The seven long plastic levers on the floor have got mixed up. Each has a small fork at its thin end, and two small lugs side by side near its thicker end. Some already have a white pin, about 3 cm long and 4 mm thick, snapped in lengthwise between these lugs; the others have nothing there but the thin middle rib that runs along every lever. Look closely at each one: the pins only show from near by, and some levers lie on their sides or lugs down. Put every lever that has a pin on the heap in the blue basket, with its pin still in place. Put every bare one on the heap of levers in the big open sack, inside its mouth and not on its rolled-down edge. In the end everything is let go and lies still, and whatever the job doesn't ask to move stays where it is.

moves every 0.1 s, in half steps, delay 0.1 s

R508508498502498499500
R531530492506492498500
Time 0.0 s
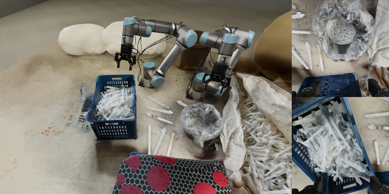C546 R458666474485588454593497463088 L596666421484588456593500464087

R564562485512482499500
R605598481520470499500
R642630482527458501500
R673656490534450504500
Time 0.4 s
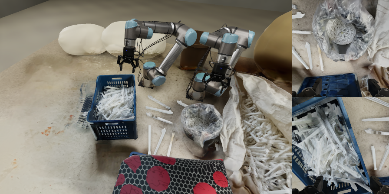C546 R465672473488590457595498470088 L596666421484588456593500464087

R691672504537444509500
R651636510529456507500
R653636524528454511500
R646630537526454514500
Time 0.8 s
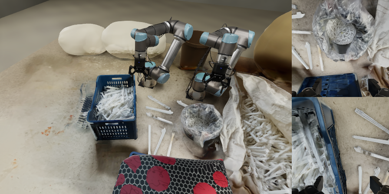C546 R486691472494595468599503490088 L596666421484588456593500464087

R642628546527454516500
R627616550523458517500
R596590543518466514500
R562560531511478510500
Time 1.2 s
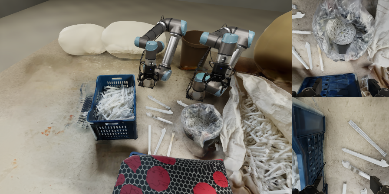C546 R503706477494597478599508509088 L596666421484588456593500464087

R536536520506486507500
R517518510503494503500
R507508504
R503504503
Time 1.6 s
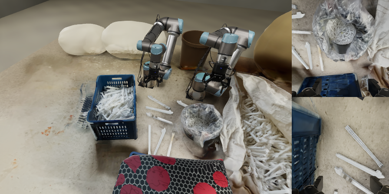C546 R508711480492598481598511517088 L596666421484588456593500464087

hold
hold
R505502497500498500500
R519508487502492499500
R542518472504482501500
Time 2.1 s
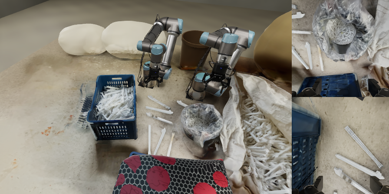C546 R509712480492598481598511518088 L596667421484588456593500464087

R573534456506472500500
R610548445509460502500
R645566440511450503500
R681584443514442505500
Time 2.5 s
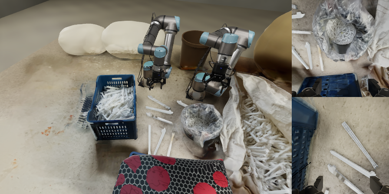C546 R517716476494598483595511528088 L596667421484588456593500464087

R712602455514438507500
R735618474514434507500
R687594489510450506500
R693602510508450508500
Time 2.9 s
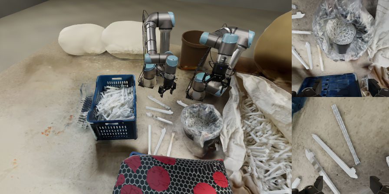C546 R540727470495599487585511552088 L596667421484588456593500464087

R694606530508450508500
R698612548506448509500
R691612560506450509500
R665602563506456509500
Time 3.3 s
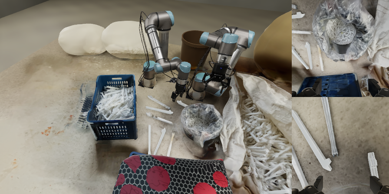C546 R563740472494599490572511569088 L596667421484588456593500464087

R626578554504468507500
R582552539503478503500
R547530523501488502500
R523516510501494502500
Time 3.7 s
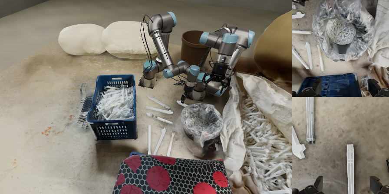C546 R580750479493599491560512579088 L596667421484588456593500464087

R511508503
R506504500
hold
hold
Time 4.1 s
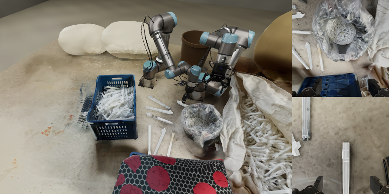C546 R582751480492599490559512580088 L596667421484588456593500464087

hold
hold
hold
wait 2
R498504501500500500460
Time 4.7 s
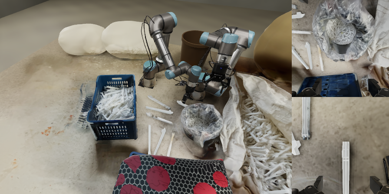C546 R582751480492599490559512580088 L596667421484588456593500464087

R499508498499500498460
R501514498499498498460
R502518499
R504520499500498500466
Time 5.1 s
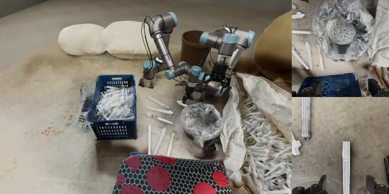C546 R582752480493599490559512580069 L596667421484588456593500464087

R504522501500498500481
R502530501500498500494
R502536501500498500495
R501544502
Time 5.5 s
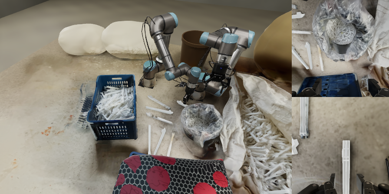C546 R582754479493599490558512580043 L596667421484588456593500464087

R501548502
R501546502
R501538502
R501530502
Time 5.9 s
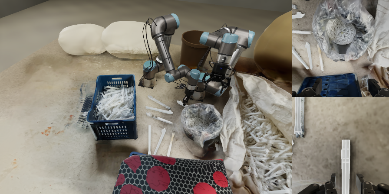C546 R582760479493599490558512581042 L596667421484588456593500464087

R501524502
R501522502
R501516502500500500460
R501512502500500500460
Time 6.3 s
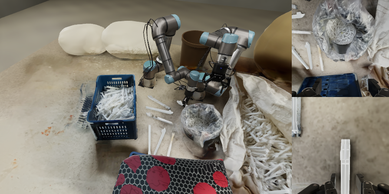C546 R583763479493599490558512581042 L596667421484588456593500464087

R499508502500500500460
R499504502
R499502502500500500470
R501502502500500500484
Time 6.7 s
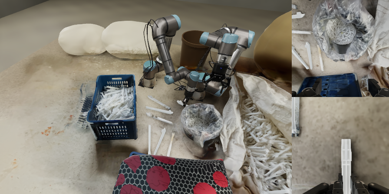C546 R583764479493599490558512581017 L596667421484588456593500464087

R501502502502500499484
R501502502502500499484
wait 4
R501488502
R501476502
R493468506500490500490
R489460507500480500490
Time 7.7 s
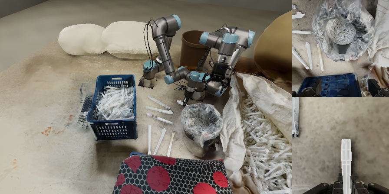C546 R582763480493599491558512581016 L596667421484588456593500464087

R484458510498472501490
R481458515500466500490
R478458518500464500490
R478458518500462500490
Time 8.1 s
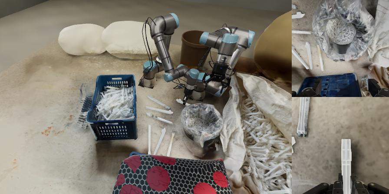C546 R581758481494599490550512586016 L596667421484588456593500464087

R483468513500472500490
R488478509500480500490
R493488506500488500490
R497494503
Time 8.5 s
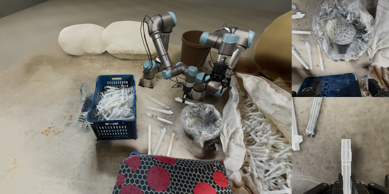C546 R579755483495599489539512591016 L596667421484588456593500464087

R499496502
hold
hold
hold
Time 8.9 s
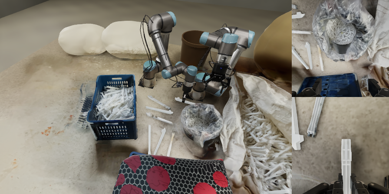C546 R578754483495599489537512592016 L596667421484588456593500464087

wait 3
R492488502500498500490
R470454512504492499490
R440414532506482500490
R411378556510472499490
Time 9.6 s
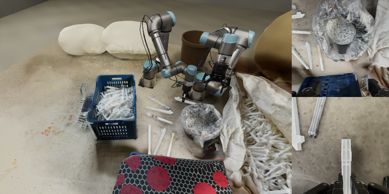C546 R576751484496599490535511593016 L596667421484588456593500464087

R394360579510466499490
R394366592510466499490
R411392585508472498490
R438428564506480498490
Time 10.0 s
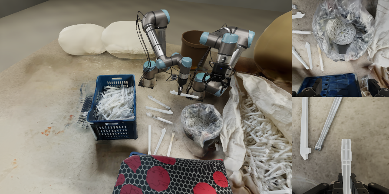C546 R566736491497600493524508597017 L596667421484588456593500464087

R463458541504488499490
R481480522502494499490
R490492511
R495496505
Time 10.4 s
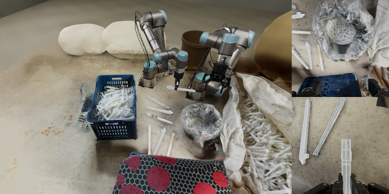C546 R560729497498600495517506598017 L596667421484588456593500464087

hold
hold
hold
hold
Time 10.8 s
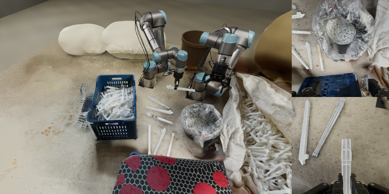C546 R559729498498600495517505598017 L596667421484588456593500464087

R496498493500502500490
R484490477500510500490
R463478454500522500490
R437462425501536498490
R406446402501552498490
R373432384501566498490
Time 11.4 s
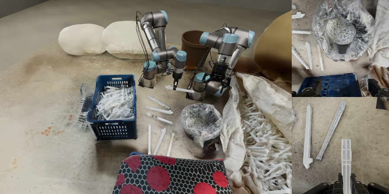C546 R555727493498600495525505597017 L596667421484588456593500464087

R337418375501578496490
R306408375501588496490
R278400384501596496490
R321422416499576498490
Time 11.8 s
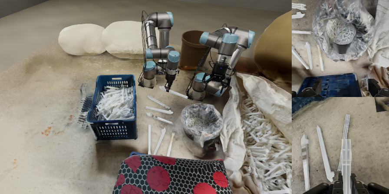C546 R535716477498600497557504582016 L596667421484588456593500464087

R305418433499578498490
R291414451499582496490
R270406465499588496490
R314426478499570496490
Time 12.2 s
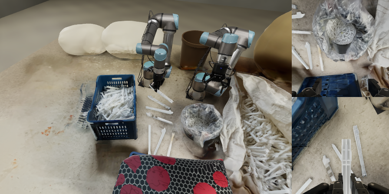C546 R514708469498600497578503562016 L596667421484588456593500464087

R311424495499570496490
R315426511499568498490
R315426521499570498490
R326430531499566498490
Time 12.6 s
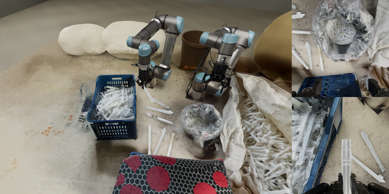C546 R490698468499600497593502536016 L596667421484588456593500464087

R352440534499558498490
R388454529499544498490
R427470521499528498490
R457482511500516500490
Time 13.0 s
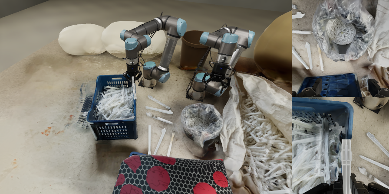C546 R472691471499600498599501512016 L596667421484588456593500464087

R479490506500508500490
R490494501
R494496500
R496498499
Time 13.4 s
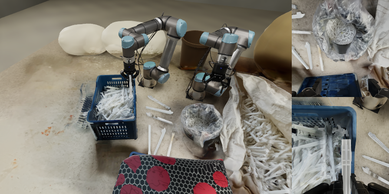C546 R468690472499600498600501507016 L596667421484588456593500464087

hold
R481516492
R440556474
R386610457502500499490
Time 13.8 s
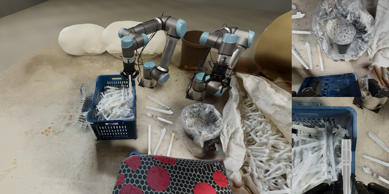C546 R467690472499600498600501506016 L596667421484588456593500464087

R344662449504500499490
R329686455505498497490
R366652469
R396626482
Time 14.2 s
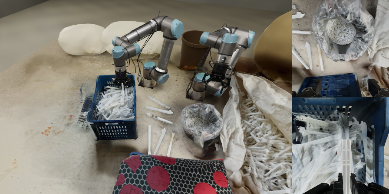C546 R451705466499600499600501506016 L596667421484588456593500464087

R436582492
R464550497
R481528499
R492514500
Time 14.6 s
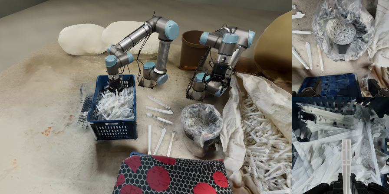C546 R441717465500600500600500507016 L596667421484588456593500464087

R498508501
R501506502
hold
hold
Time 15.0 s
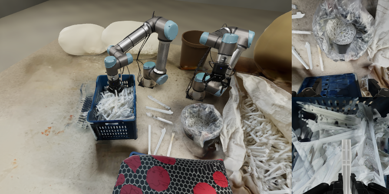C546 R440718465500600500600500507016 L596667421484588456593500464087

hold
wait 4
R499508498
R499522498
R499526498
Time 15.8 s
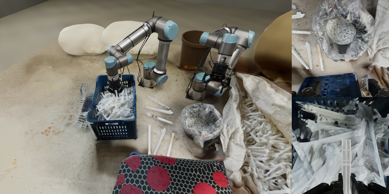C546 R441719465500600500600500507016 L596667421484588456593500464087

R500530500
R500528500
R500526500
R500524500
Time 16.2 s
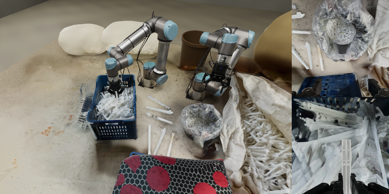C546 R441722465500600500600500507016 L596667421484588456593500464087

R500524500
R500518500500500500514
R500514500500500500514
R500508500500500500514
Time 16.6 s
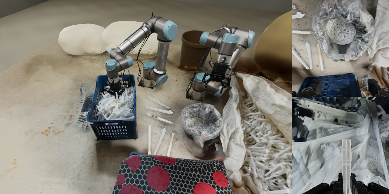C546 R440724465500600500600500507016 L596667421484588456593500464087

R500506500500500500514
R500504500500500500511
hold
hold
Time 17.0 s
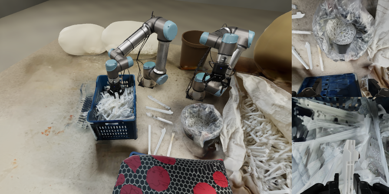C546 R441725465500600500600500507030 L596667421484588456593500464087

hold
hold
hold
hold
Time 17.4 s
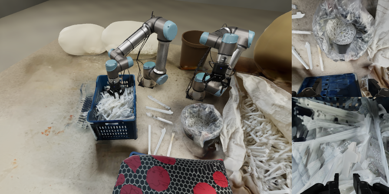C546 R440725465500600500600500507030 L596667421484588456593500464087

hold
R500488500
R500476500
R500464500502500499512
R500454500500500500512
